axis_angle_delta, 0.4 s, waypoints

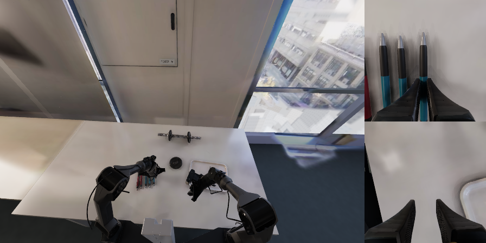R 194 -82 94, -8 50 -86, 92 -30 -26, 30. L 307 169 19, 16 5 -99, 23 -97 -1, 9. Camera -100 -42 952, 71 4 -71, 6 -100 1

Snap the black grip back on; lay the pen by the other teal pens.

right position: 0.0 0.0 0.0; rotation: -0.41 0.88 0.23 0.2; gripper: 3.0
left position: 0.0 0.0 -0.4; rotation: -0.53 0.11 0.84 0.2; gripper: 0.0
